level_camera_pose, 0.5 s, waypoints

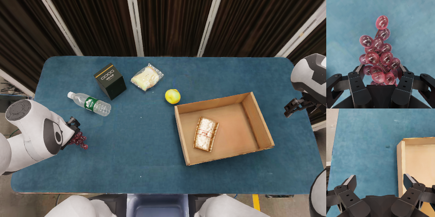R 520 674 242, 4 98 -21, -98 0 -19, 85. L -395 814 181, 0 100 0, -55 0 -83, 58. Camera 885, 1 93 36, 100 -1 0
R630669311504598479402500481085 L401704295500600500445500417058

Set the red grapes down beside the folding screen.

L450705304500600499445500417058
